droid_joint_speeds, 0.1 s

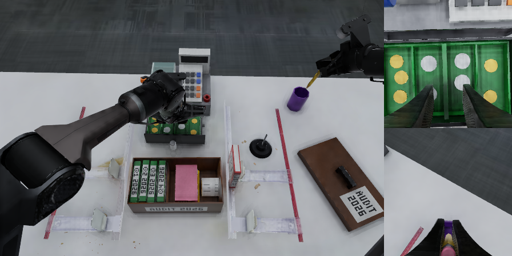R joints -23 120 -99 48 54 -78, 525 -380 197, 59 35 -73, 51 -86 0, 7. L joints -37 127 -104 12 53 -44, 433 9 83, 34 -2 -94, -4 -100 0, 27. Camera 13 -38 692, 54 0 -84, 0 -100 0

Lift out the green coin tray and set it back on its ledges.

[0.00, 0.03, 0.02, 0.02, -0.03, -0.05, 1.00, 0.00, 0.05, 0.00, 0.01, -0.05, -0.01, 0.74]
